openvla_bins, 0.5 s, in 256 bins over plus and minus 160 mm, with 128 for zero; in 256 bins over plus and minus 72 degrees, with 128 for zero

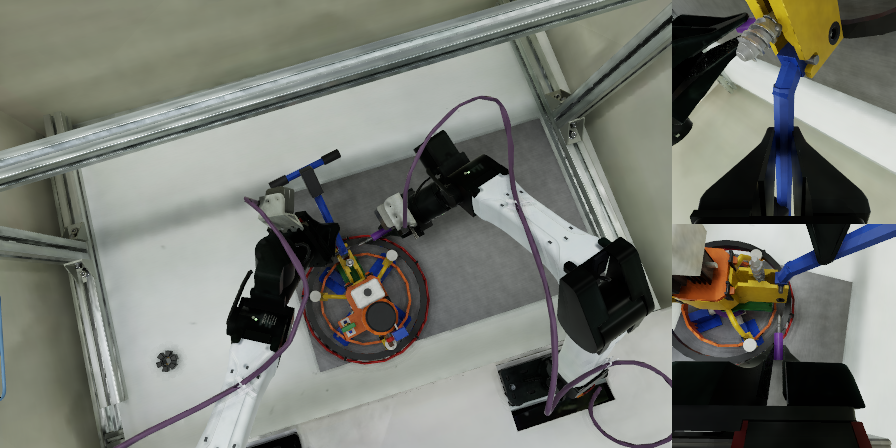R 96 12 891, -75 48 46, -49 -87 11, 13. L -13 5 824, 37 -69 62, -81 9 59, 14. Camera 956, 0 -19 -98

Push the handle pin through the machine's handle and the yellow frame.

128 128 128 128 128 128 0 128 128 128 128 128 128 0
